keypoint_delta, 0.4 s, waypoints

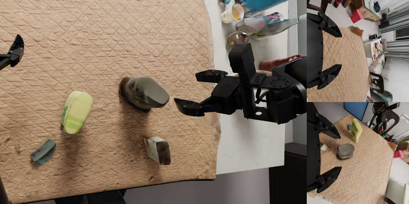R 316 558 20, -42 90 13, 74 26 62, 105. L -150 696 176, 23 59 77, 96 0 -28, 105. Camera 851, 38 93 -3, 93 -38 0

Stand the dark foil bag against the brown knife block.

R441499468560548498543484527
